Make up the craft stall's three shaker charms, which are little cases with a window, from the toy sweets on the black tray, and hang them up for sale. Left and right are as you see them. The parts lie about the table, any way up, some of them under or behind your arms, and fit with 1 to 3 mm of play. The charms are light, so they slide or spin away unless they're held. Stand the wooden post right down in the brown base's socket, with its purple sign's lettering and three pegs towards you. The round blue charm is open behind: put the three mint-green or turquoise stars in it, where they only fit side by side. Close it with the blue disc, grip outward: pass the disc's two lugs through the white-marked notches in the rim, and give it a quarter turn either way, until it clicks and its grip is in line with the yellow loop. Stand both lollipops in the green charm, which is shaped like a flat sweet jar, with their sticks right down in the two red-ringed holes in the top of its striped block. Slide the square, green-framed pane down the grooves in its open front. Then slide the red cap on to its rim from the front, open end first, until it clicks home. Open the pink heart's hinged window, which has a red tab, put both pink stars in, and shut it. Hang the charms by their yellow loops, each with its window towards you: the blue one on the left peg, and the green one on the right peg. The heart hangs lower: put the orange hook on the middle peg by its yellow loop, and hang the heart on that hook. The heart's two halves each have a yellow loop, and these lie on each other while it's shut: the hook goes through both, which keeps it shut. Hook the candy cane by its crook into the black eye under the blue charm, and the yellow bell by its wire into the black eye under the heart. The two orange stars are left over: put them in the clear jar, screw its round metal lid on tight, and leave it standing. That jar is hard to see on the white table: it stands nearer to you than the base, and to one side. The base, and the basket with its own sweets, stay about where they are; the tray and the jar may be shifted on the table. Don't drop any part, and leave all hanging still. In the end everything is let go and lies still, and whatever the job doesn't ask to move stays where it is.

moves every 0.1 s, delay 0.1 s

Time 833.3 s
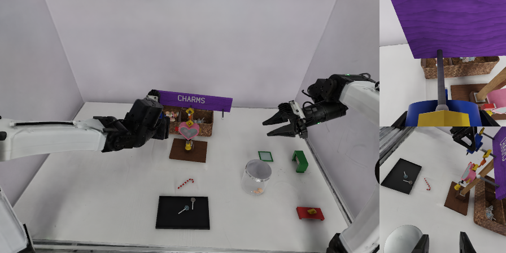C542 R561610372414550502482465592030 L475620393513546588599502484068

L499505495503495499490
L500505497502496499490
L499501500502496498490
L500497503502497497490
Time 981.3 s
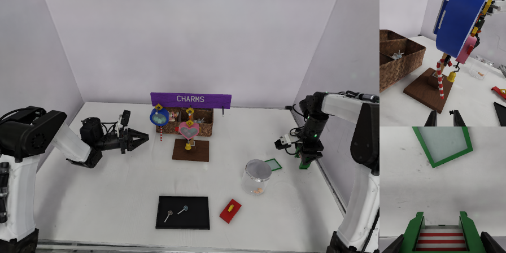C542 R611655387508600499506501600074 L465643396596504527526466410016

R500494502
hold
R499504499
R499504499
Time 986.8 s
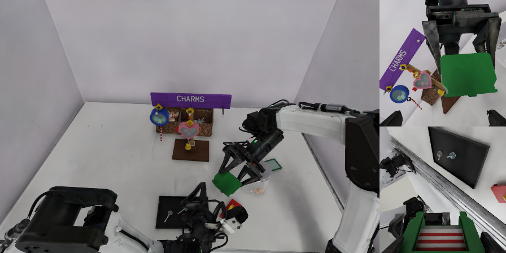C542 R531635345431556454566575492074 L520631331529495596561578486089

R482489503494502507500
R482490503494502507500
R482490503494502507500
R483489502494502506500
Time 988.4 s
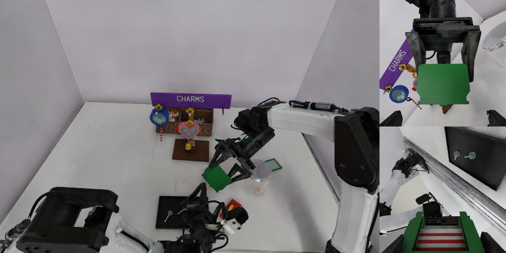C542 R524632346427547451561577483074 L520631331529495596561578486089

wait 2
L502499511
L504498520
L505498524
L506497526
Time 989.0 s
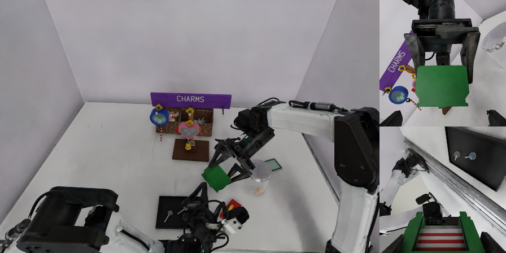C542 R524632346427547451561577484074 L521631334529495596560579486089

L506498523
L507498518501502499500
L506499514
L505500512
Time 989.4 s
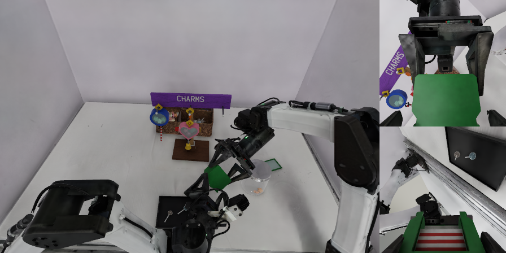C542 R524632346427547451561577483074 L522630339529495596561578486089

L504500512
L504498512
L504498513
L504499512
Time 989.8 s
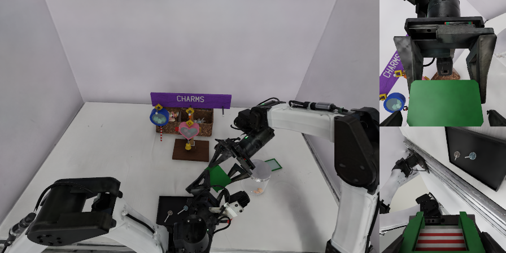C542 R524632346427547451561577483074 L523630342529494595561578486089

L503501509
L502502506
L501502504
L501501504
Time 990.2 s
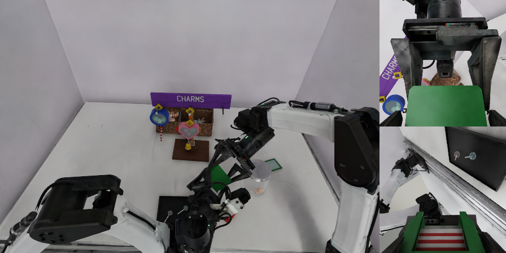C542 R524632346427547451561577483074 L523630343530494595560578486089

L501501504
L500501504
L500500503
hold
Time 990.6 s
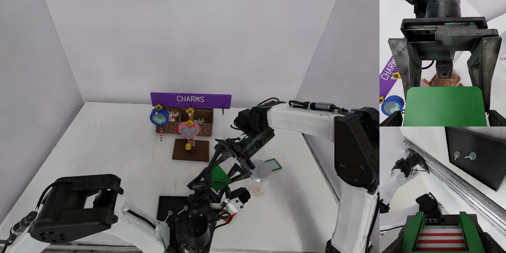C542 R524632346427548451561577483074 L523630344530494595561578486089

hold
hold
hold
L500500500500500500480
L500500500500500500480
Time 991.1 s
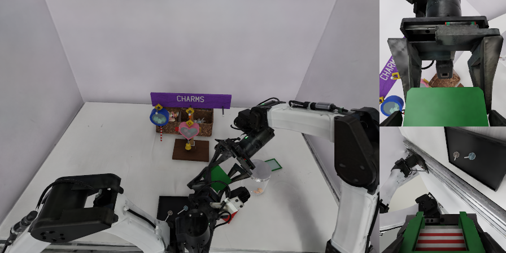C542 R524632346427548451561577484074 L524630344530494595561578486082

L500500500500500500487
L499499500500499499495
L499498500500499499495
L499498500500499499495
L499498500500499499505
L499498500
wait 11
R501500500500500500516
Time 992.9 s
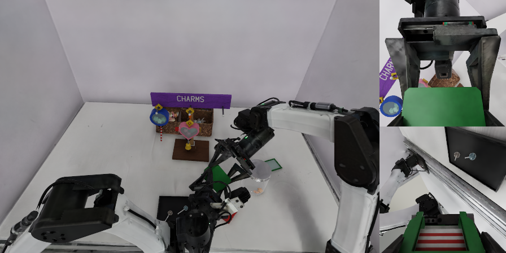C542 R524632346427548451561577484074 L524631344530494595560578485074

R501500500500500500516
R500500500500500500512
hold
hold
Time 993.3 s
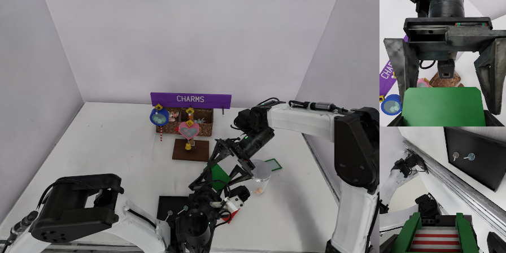C542 R524632346427548452562577484089 L523630344529494596562577486074

L501502500
L501502500
L501502500
L501502499
L501502499
L501502500
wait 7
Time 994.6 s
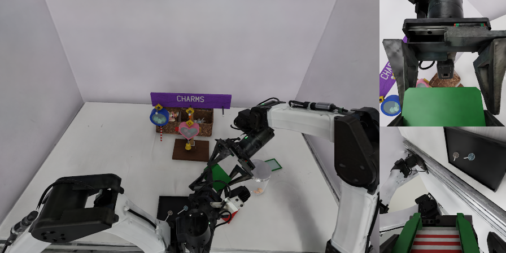C542 R524632346427548452562577484089 L524630344530494595562577486074

hold
R509494506
R517489511
R521486514
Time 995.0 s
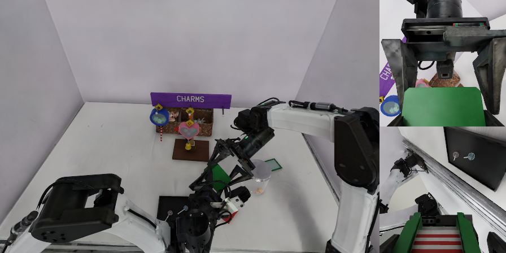C542 R525632346427548451562577484089 L524630344530494595561578486074

R518487514
R516489509
R514491505
R513491506
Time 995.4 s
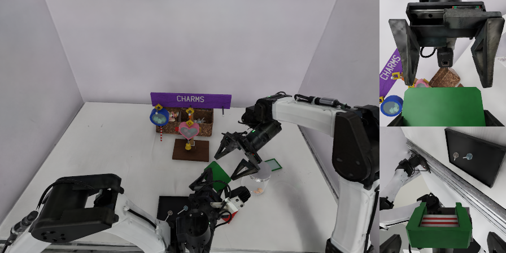C542 R529628350426547451561578483089 L524630344530494595561578486074

R513492507
R512494507
R512495505
R511495506
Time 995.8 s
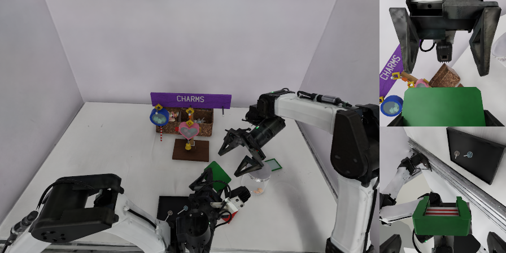C542 R532626352426546451560578483089 L524630344530494595561578486074

R512495506
R510496505
R508498503
R506500502
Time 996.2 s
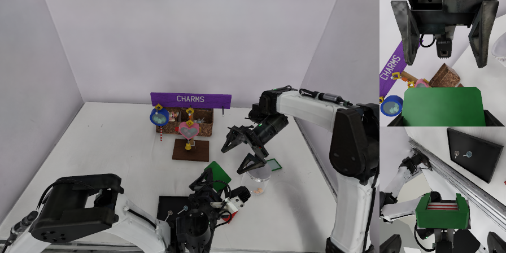C542 R534625353426546451560578483089 L524630344530494595561578486074

R504500502
R504500503
R503500503
R503500502
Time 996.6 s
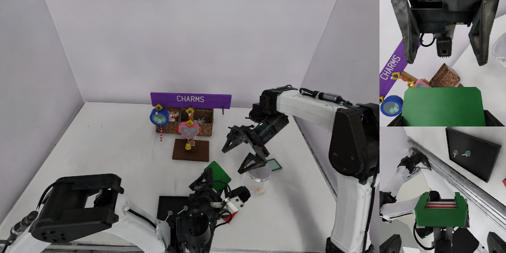C542 R535625353427547451561578484089 L524630344530494595561578486074

hold
hold
hold
hold
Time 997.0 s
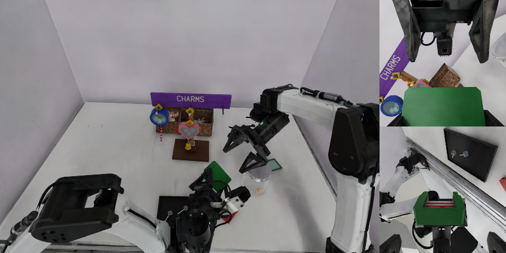C542 R535625354427548451561577484089 L524630344530494595561578486074

hold
L486505504495500497500
L472510509490499493500
L467511510489499491500
L464499513486496484500
L464491513484495478500
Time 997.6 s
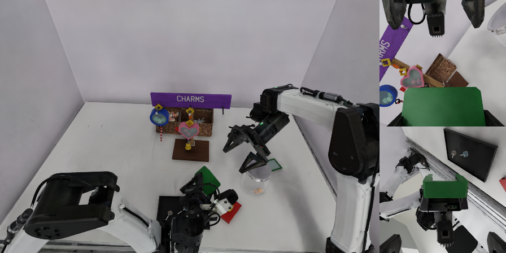C542 R535625354427548451561577484089 L515639347528503596560577480074

L471490509486496480500
L467496510485494481500
L464503511483492481500
L457509511481489482500
